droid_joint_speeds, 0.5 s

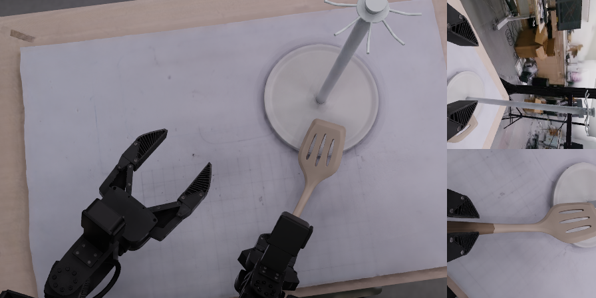R joints 19 -1 41 -108 -47 13 -82, 242 -48 65, 38 -27 -88, -58 -81 0, 20. L joints 24 32 -11 -124 15 12 -21, 388 81 248, 68 -69 -25, -71 -70 0, 75. Camera 215 52 1092, 20 -3 -98, -13 -99 0

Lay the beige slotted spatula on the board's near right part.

[-0.01, -0.02, -0.24, 0.24, -0.16, -0.67, -0.02, 1.00, -0.90, -0.35, -0.52, 0.69, -0.12, 0.01, -0.40, 0.30]
